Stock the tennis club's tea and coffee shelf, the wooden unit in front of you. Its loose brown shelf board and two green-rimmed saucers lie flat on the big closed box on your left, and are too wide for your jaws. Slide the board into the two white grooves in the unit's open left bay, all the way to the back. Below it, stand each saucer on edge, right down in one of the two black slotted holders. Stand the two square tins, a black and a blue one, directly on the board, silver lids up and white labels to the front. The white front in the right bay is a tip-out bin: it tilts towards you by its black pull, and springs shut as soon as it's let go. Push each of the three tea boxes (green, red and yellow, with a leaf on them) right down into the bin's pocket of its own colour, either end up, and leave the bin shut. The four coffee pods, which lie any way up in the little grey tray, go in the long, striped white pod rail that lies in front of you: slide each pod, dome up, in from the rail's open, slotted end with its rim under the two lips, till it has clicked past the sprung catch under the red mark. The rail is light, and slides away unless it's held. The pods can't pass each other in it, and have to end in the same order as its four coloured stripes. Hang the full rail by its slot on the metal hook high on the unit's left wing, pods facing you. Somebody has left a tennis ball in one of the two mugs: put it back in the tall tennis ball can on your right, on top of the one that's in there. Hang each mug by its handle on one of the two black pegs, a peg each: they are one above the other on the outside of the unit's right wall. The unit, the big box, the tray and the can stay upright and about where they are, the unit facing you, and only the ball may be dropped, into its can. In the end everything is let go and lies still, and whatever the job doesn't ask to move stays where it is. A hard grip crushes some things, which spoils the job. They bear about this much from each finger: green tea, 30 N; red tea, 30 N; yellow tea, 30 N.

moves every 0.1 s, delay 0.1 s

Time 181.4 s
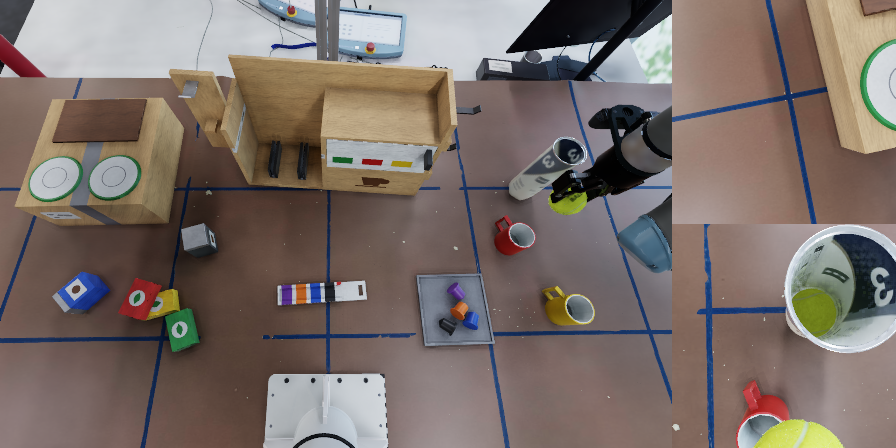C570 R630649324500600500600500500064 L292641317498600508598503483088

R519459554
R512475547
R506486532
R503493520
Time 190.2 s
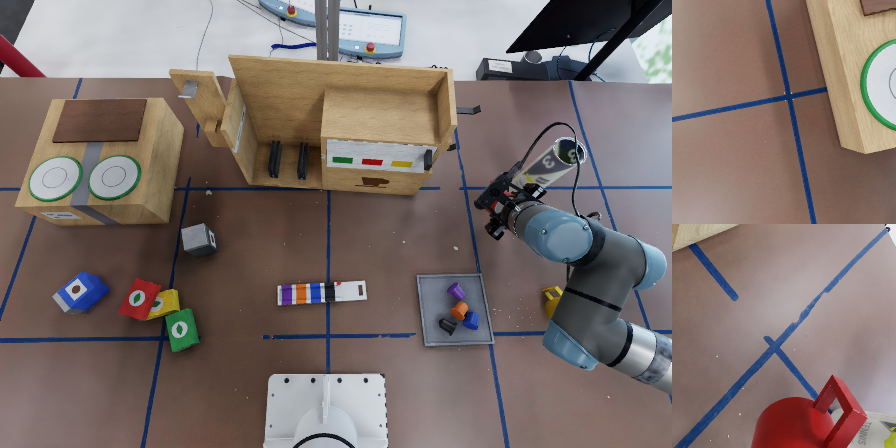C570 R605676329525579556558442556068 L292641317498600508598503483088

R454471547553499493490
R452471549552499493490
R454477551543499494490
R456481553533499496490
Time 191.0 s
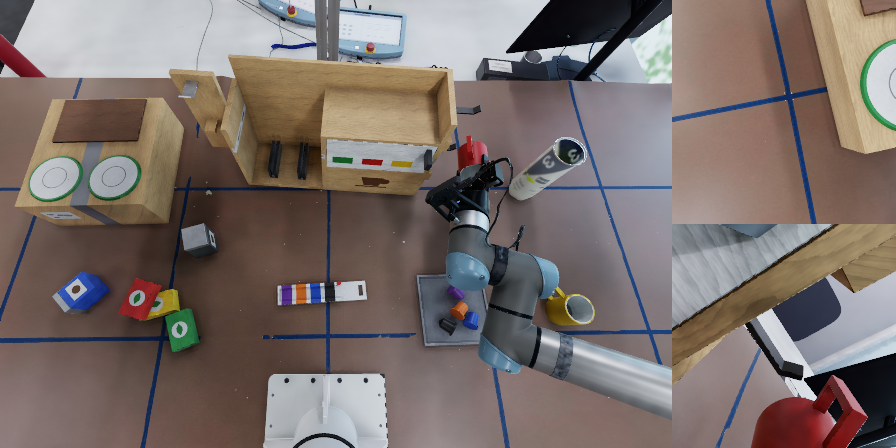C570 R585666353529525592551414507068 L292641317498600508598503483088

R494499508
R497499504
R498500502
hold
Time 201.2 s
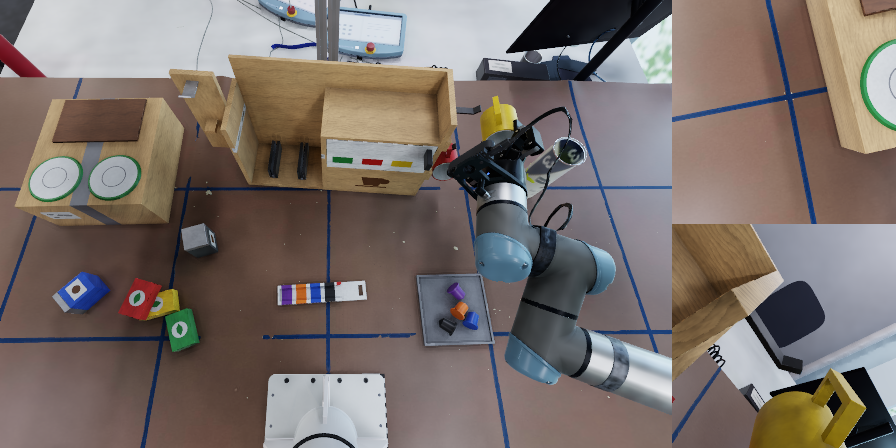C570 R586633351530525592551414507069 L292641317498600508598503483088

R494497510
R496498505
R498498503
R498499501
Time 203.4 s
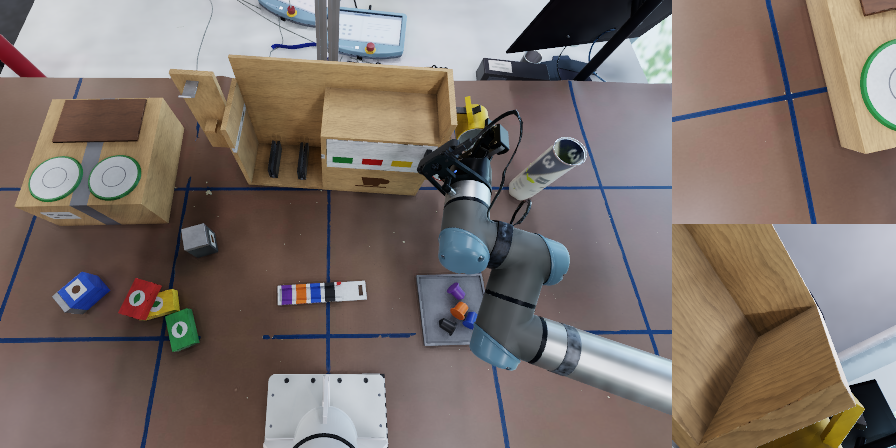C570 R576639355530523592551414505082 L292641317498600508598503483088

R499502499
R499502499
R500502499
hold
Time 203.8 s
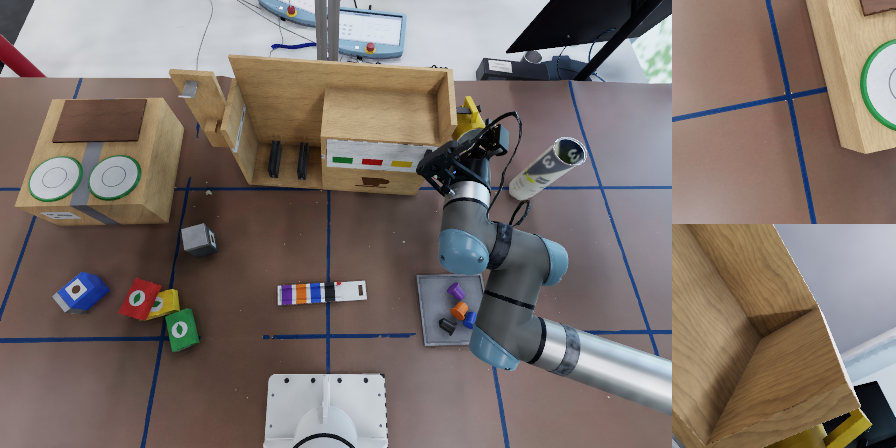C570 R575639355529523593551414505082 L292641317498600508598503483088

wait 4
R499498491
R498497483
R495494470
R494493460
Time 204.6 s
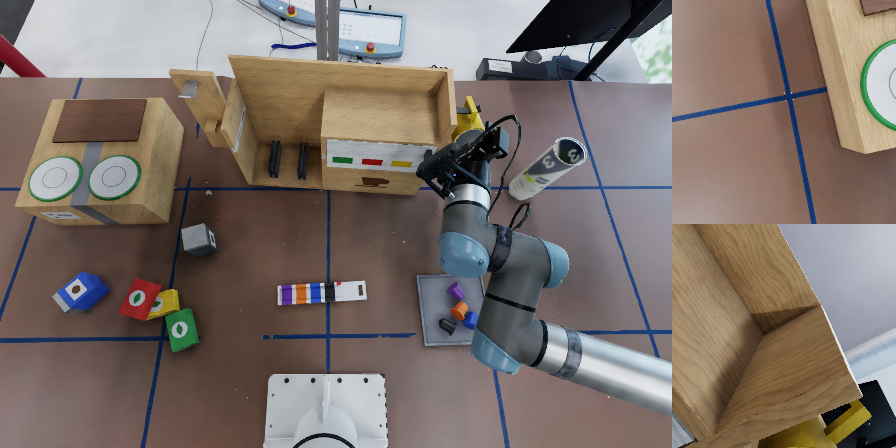C570 R575639352530523593551414505082 L292641317498600508598503483088

R496489451499501501500
R498487444
R493486450494505512460
R487487458489510523460
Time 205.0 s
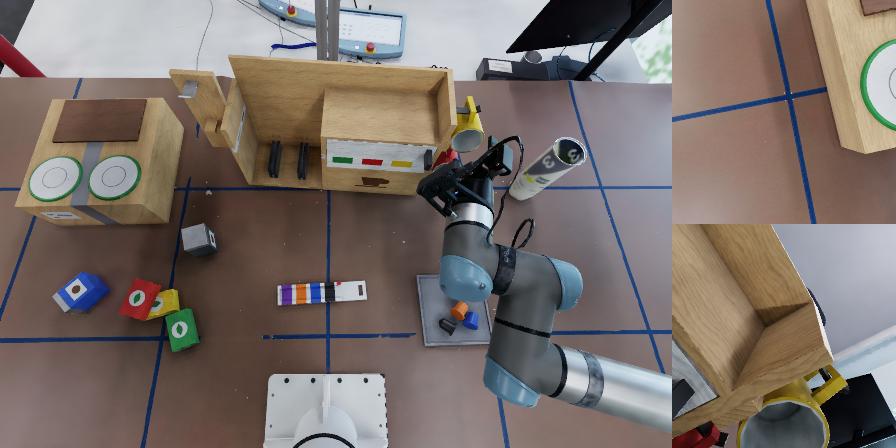C570 R574637342530524592552414506082 L292641317498600508598503483088

R479490471484514533460
R473493481480517539490
R468495488479518543475
R466495493478519545491
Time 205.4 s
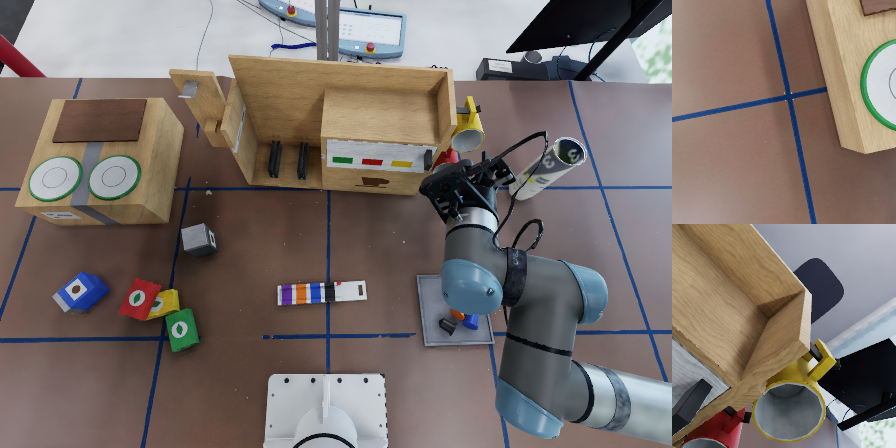C570 R569635334531545584574433509042 L292641317498600508598503483088

R463496495478519546500
R462495496477520546500
R462495496478519545500
R462494497478518543500
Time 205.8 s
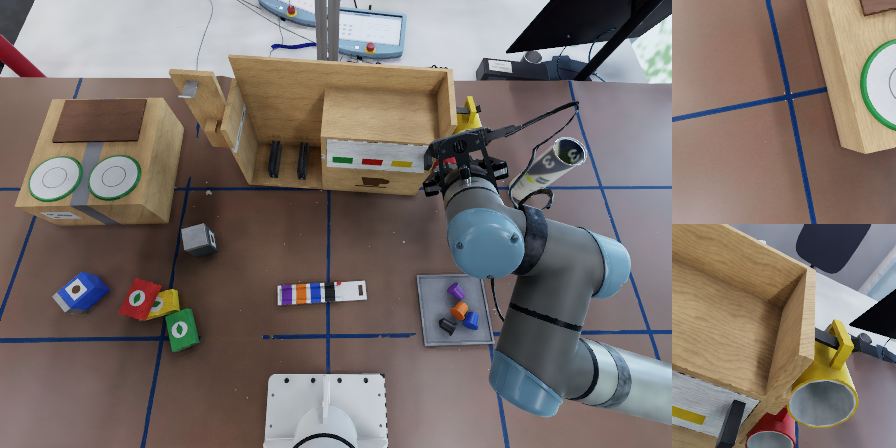C570 R561635333522570568594467504040 L292641317498600508598503483088

R468494497482515536500
R474495498485512529500
R482496499490508519500
R489497500494505512500
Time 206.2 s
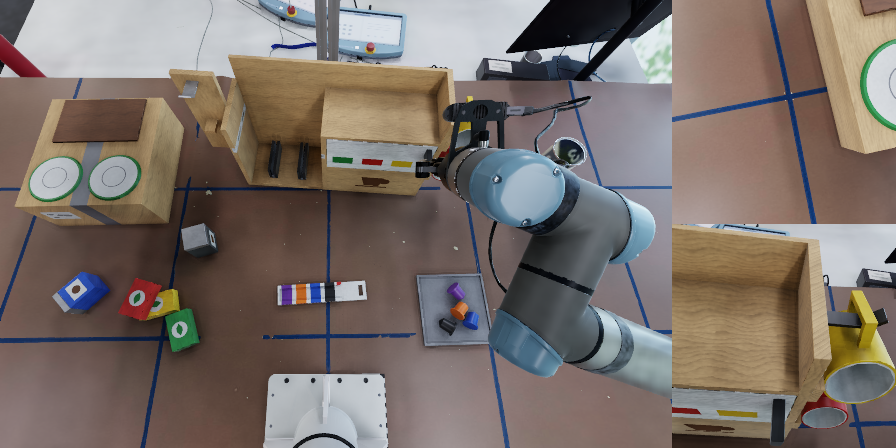C570 R554634332507583555600495495040 L292641317498600508598503483088

R494498500497503506500
R497498501499501503500
R498498501
R499498501
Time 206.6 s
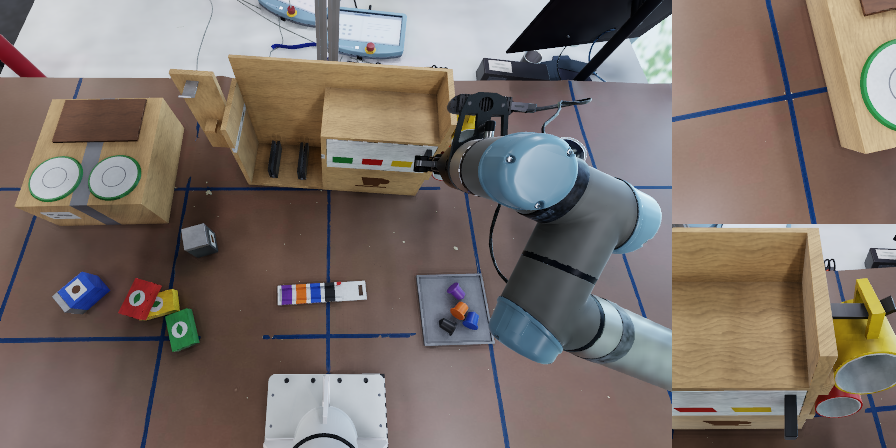C570 R553634332504585553600499493040 L292641317498600508598503483088

R499498501
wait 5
R501509505
R501517510
R502529518
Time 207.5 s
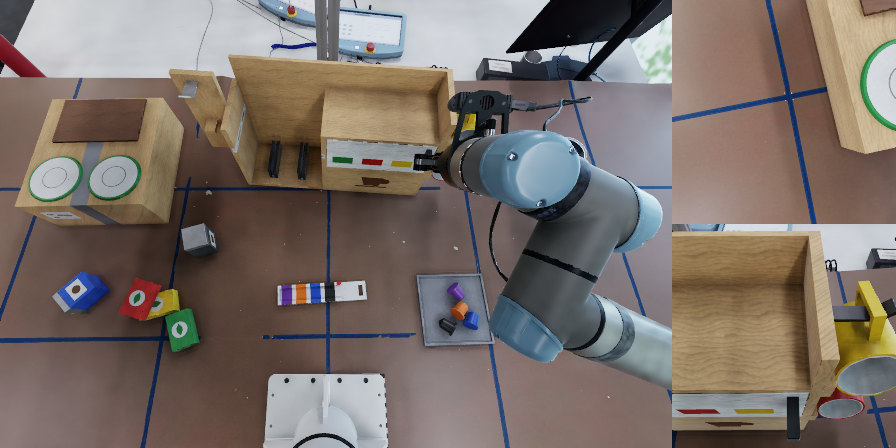C570 R552634332503585553600500493040 L292641317498600508598503483088

R503538524
R503541525
R503540524
R503535521
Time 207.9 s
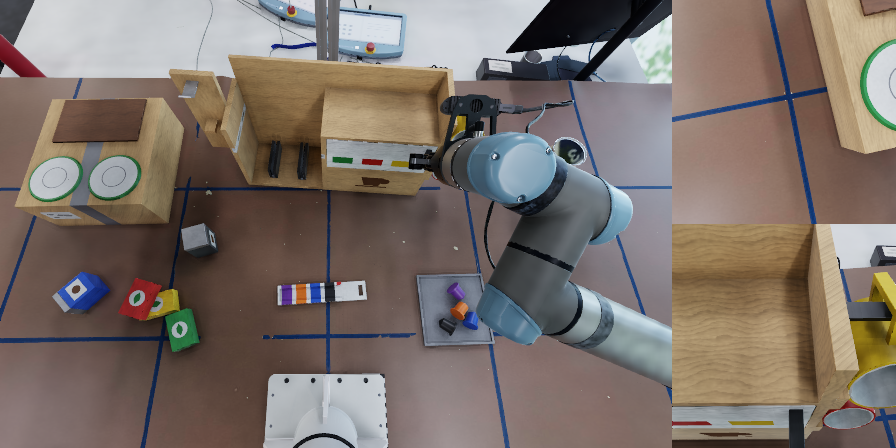C570 R552643338503585553600500493040 L292641317498600508598503483088

R503530517
R503521512500501500460
R502513507500500500460
R502507503500500500460
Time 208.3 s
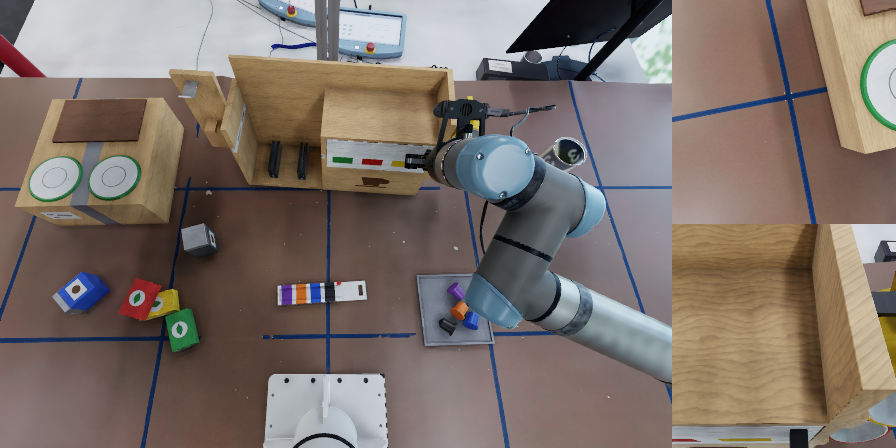C570 R553649342503585553600500493040 L292641317498600508598503483088

R501504501
R501502500499500500477
R503500498499500500487
R503500498499500500487
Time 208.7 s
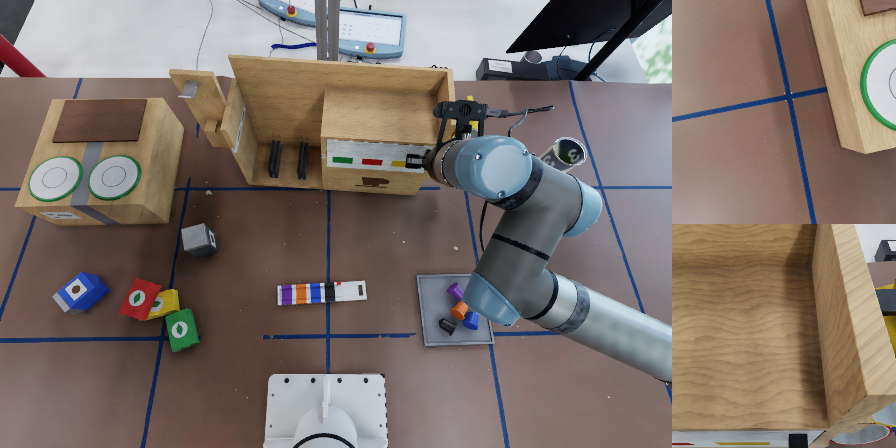C570 R553649342503585553600500493014 L292641317498600508598503483088

R503500498500500500487
R503500498
R503500499
R502500499
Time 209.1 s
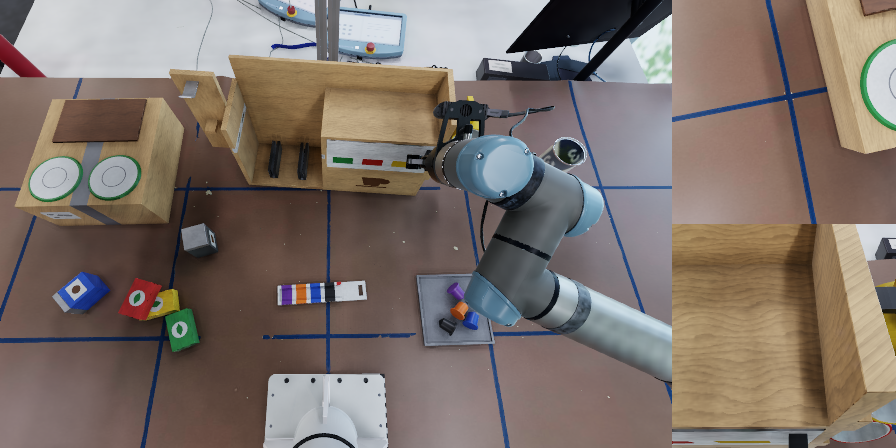C570 R553650342503585553600501493014 L292641317498600508598503483088

R502500500
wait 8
R502500498503501500490 L509503493502500499480
R502501496505501499490 L518507487504501499480
R501501494509501499490 L539515472509501498480
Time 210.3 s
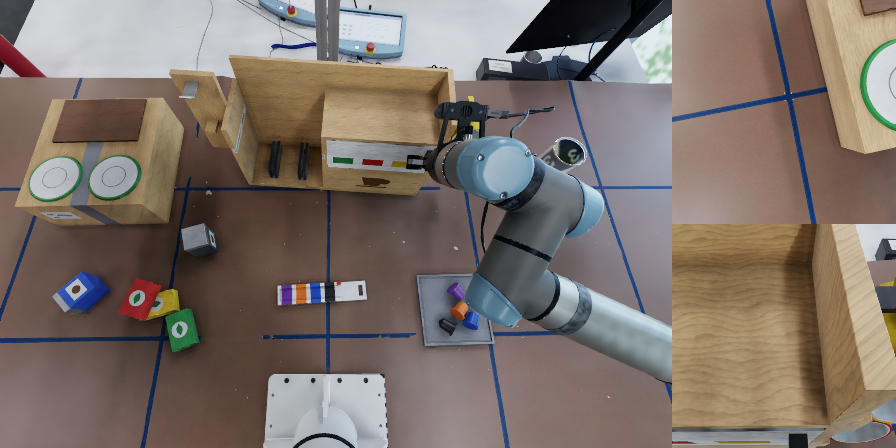C570 R553650342503585553600501493014 L293641316498600508598503483088

R501502492511500499490 L557521460513502496490
R501502491513500499490 L571526449516503496485
R501503490515500499490 L580528443519503495500
R501504488518500499490 L586529438520503494500
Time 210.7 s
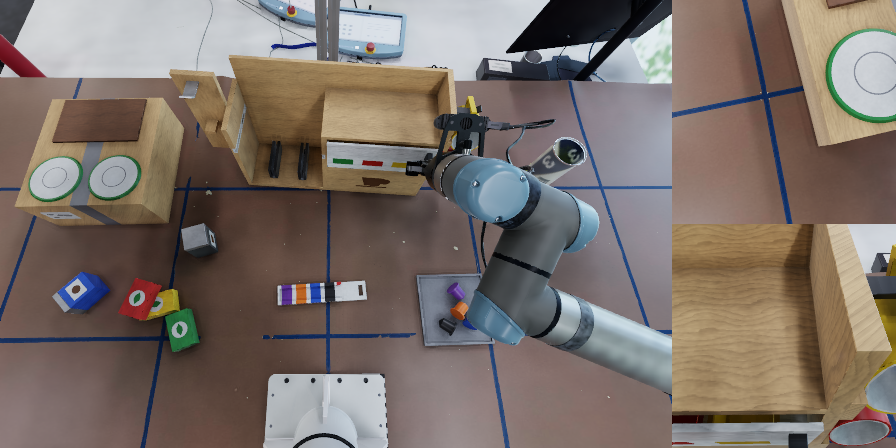C570 R553650340504579561600501493014 L307648306501598519598503481068

R501505487520500498490 L589529437520503493500
R501506486522500498490 L590528436521503492500
R501507485523501498490 L591527435521503492500
R501508485523501498490 L591527435521503492500
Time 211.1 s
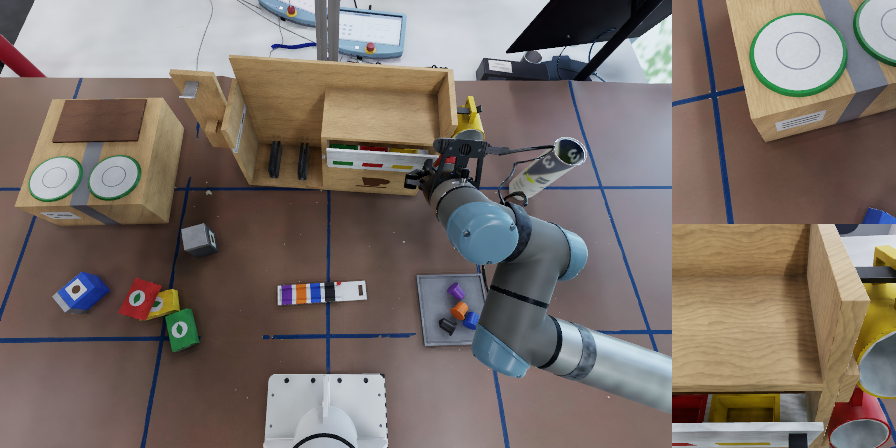C570 R553651337505567574600501493014 L327657291505593535598503479068

R501509485523501498490 L592526436521503491500
R501510486524500498490 L592525436521503491500
R500510486524500498490 L593525436521503491500
R500511486524500498490 L595526434522504491500
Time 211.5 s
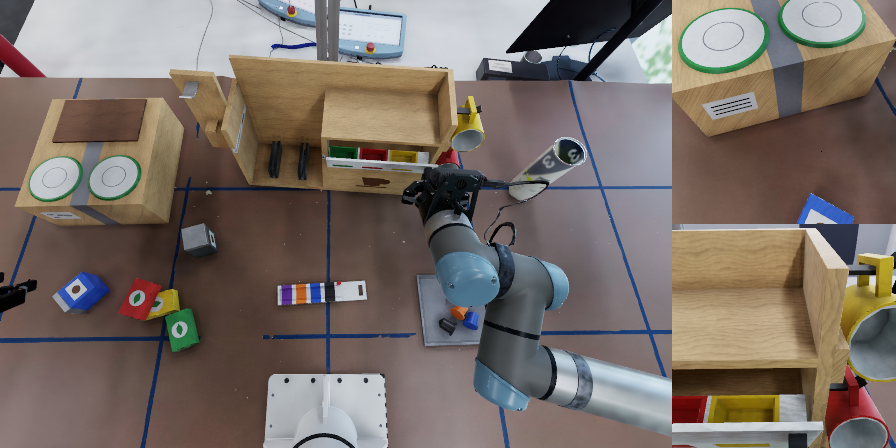C570 R553653334506552585600501493014 L347664277509586549597503477068

R501512486524500498490 L600528431523505491500
R501512488522500498490 L598526432522505491500
R501512489520500499490 L596524433521507491500
R501512491518500499490 L580517443517507491500
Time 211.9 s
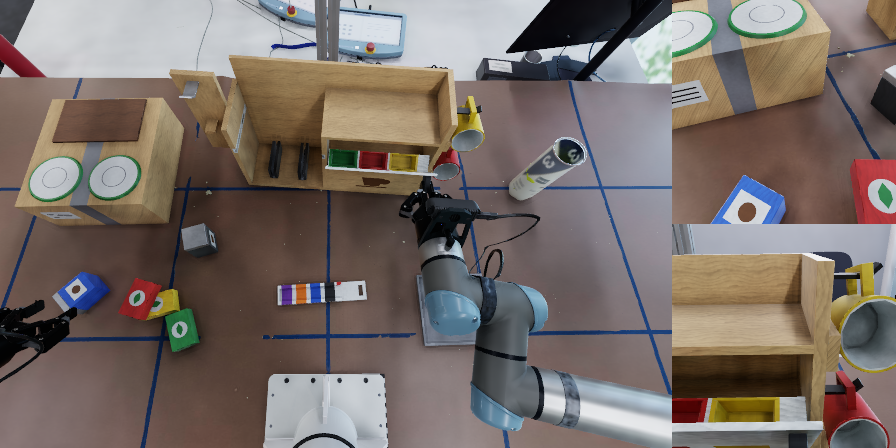C570 R552656331506534594600501493014 L366672264512577563597504477068

R501511492516500499490 L562512455512506493500
R501511493514500499490 L540507470508504495500
R501510494513500498490 L523504482504502497500
R501508495510500499490 L513502491502501498500
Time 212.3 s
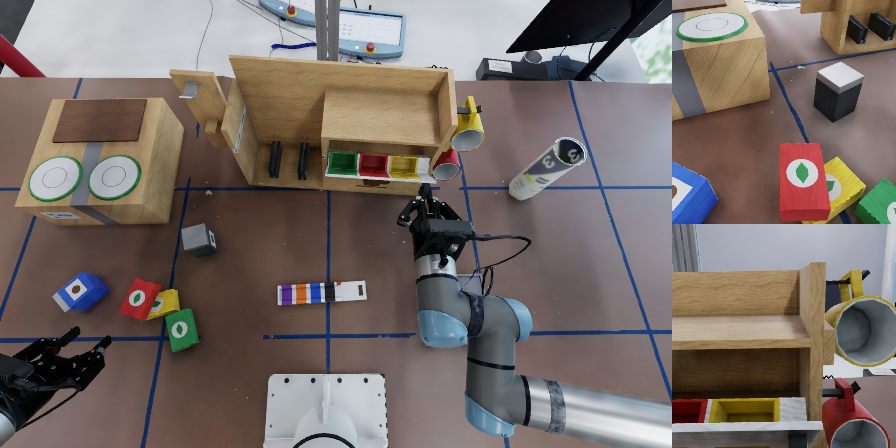C570 R552658329507521598600501493014 L380674254519569570596501473068

R501506497506500499490 L507501496
R501504498503500499490 L504500498
R501503498 L502500499
R501503499
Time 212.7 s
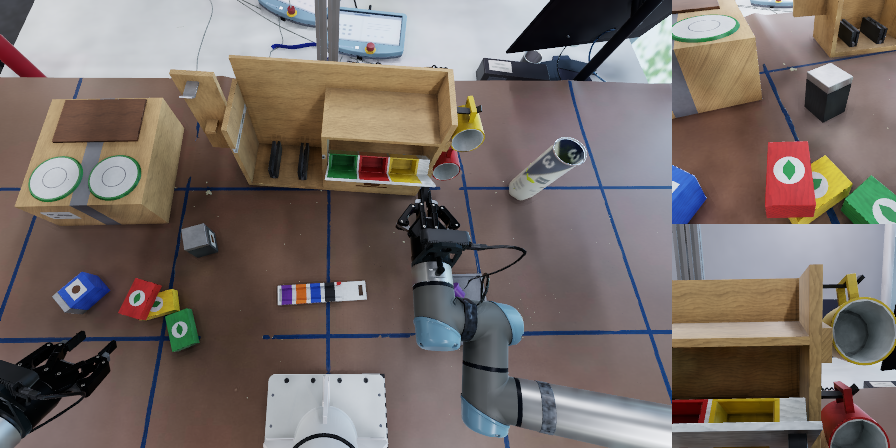C570 R552659329507516598600501493014 L381675253520569570596500473068

R501503499
R501503499
R501502499
R501502499
R501502499
R501502499
R501502499
R501502499
R501502499
R501502499 L501509508
R501502499 L504518516
R501502499 L507531527
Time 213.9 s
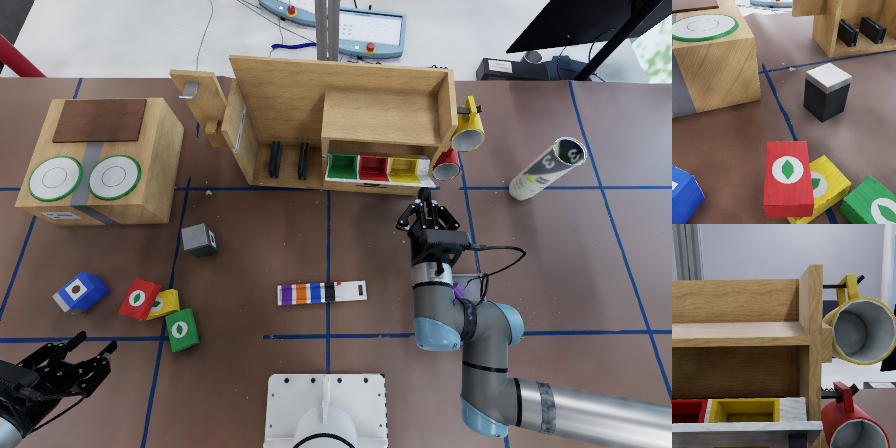C570 R552659329507516598600501493014 L381675253520569570596500473068

R501502499 L510540535499499501500
R501502499 L511540537
R501502499 L511538537
R501502499 L511532532
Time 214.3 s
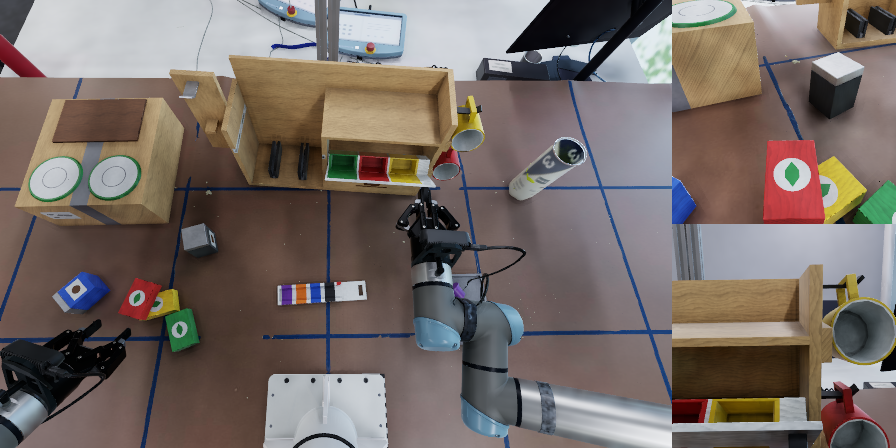C570 R552659329507516598600501493014 L383684260519569570596501473068

R501502499 L509527528
R501502499 L507518519500501499485
R501502499 L505511512500501499485
R501502499 L503506506500500499485
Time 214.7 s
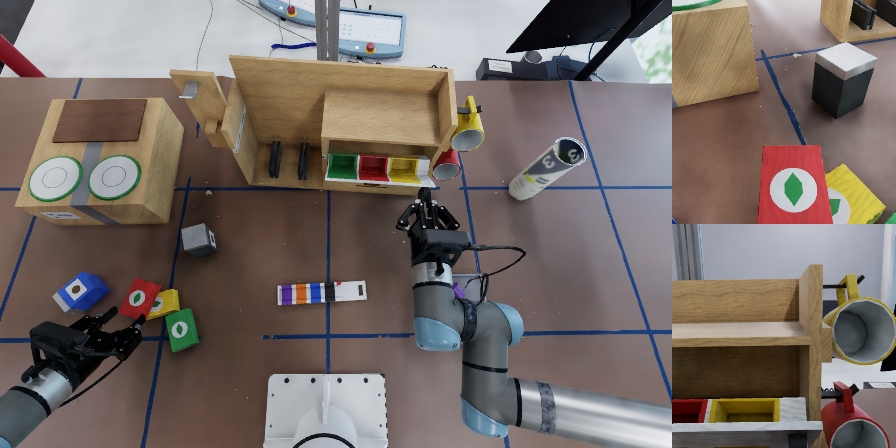C570 R552659329507516598600501493014 L385690267519570569596500473068

R501502499 L502503503
R501502499 L501501502500500500491
R501502499
R501502499
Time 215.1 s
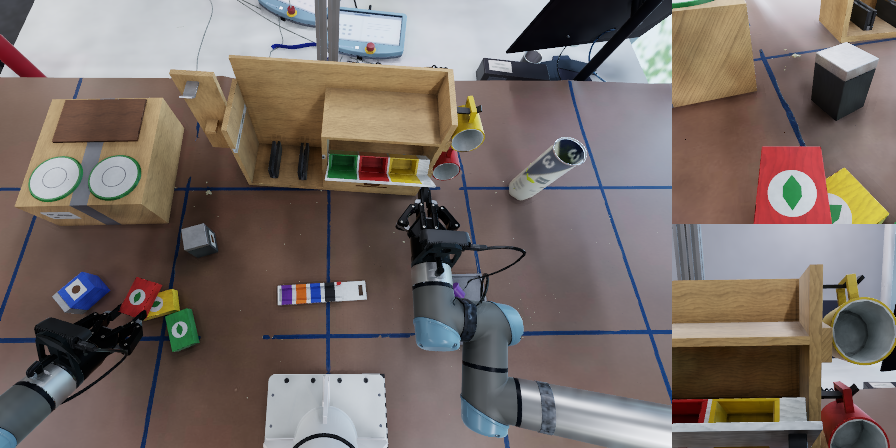C570 R552659329507516598600501493014 L386691268519569569596500473053

R501502499
R501502499
R501502499
R501502499
R501502499
R501502499
R501502499
R501502499
R501502499 L500491499
R501502499 L500481499
R501502499 L509464503499499500500
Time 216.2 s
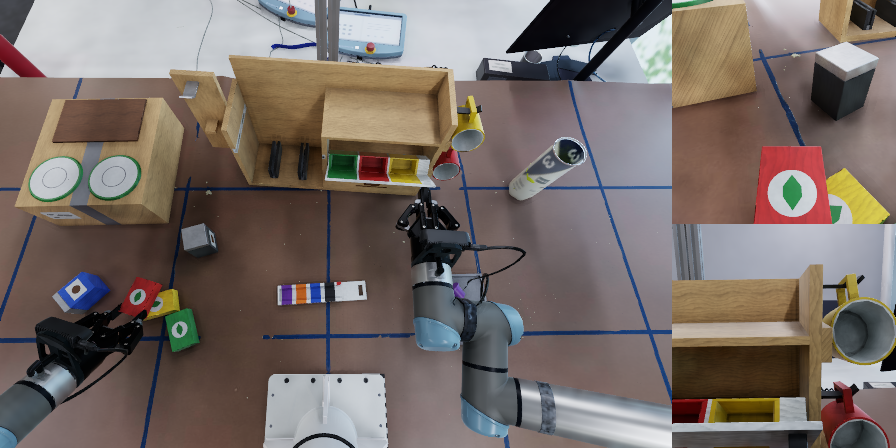C570 R552659329507516598600501493014 L386691268519570569596500473053

R501502499 L517449506498499500500
R501502499 L536441515495498501500
R501502499 L551437522492498502500
R501502499 L565436528490498502500
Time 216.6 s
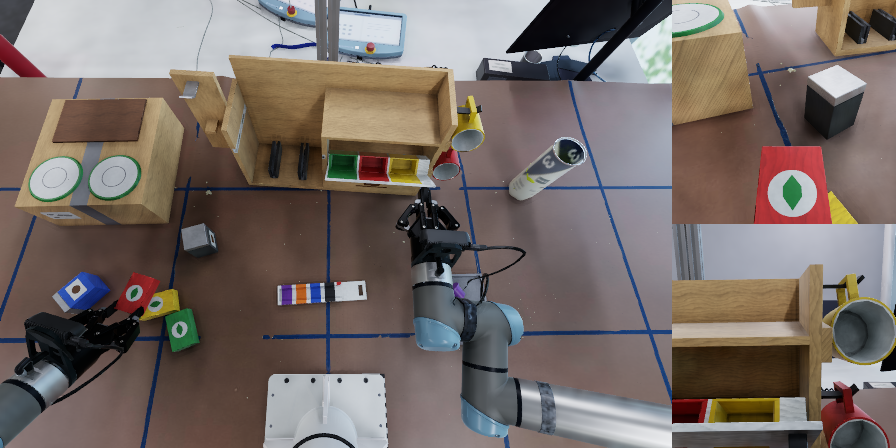C570 R552659329507516598600501493014 L391679271518571568597500474053

R501502499 L573436531488497502500
R501502499 L579438534487497502500
R501502499 L582439535487497502500
R501502499 L584441536487497502500
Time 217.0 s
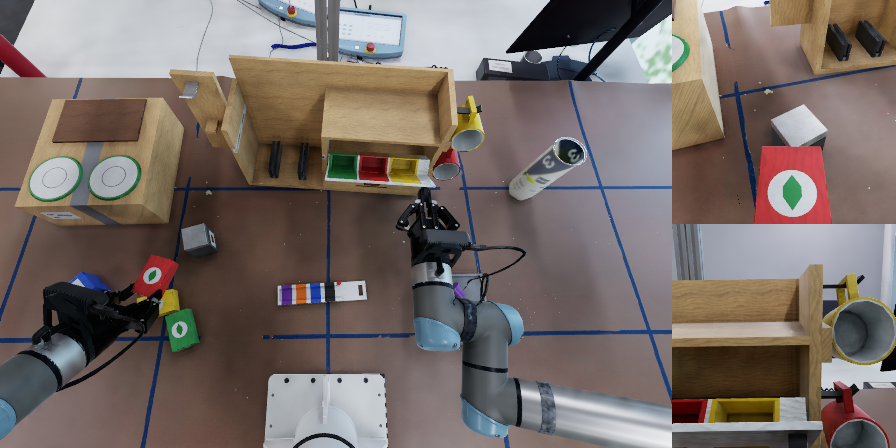C570 R552659329507516598600501493014 L407667277516577561597499476053

R501502499 L585443537487496502500
R501502499 L586445537486496502500
R501502499 L587447537486496502500
R501502499 L588450538486496502500
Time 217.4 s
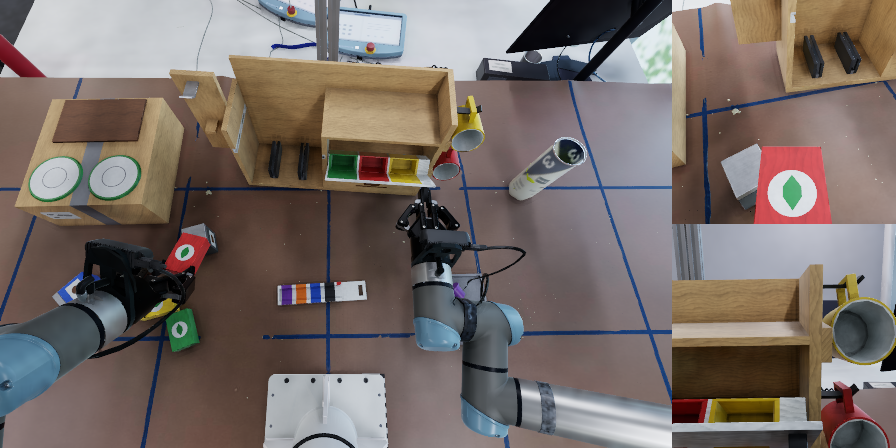C570 R552659329507516598600501493014 L428654286512584553598499479053

R501502499 L589452538486496502500
R501502499 L590454538486496502500
R501502499 L590457538485496503500
R501502499 L591458539485496503500
